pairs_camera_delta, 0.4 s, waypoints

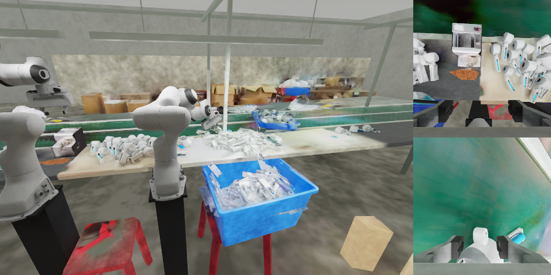R 74 -90 1634, 40 80 45, 78 -55 30, 44. L -854 -141 1008, 2 92 39, 97 -11 20, 78. Camera 559, 0 -93 -37

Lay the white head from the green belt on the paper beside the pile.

R: position x=+5 y=+10 z=+7 grip=-1
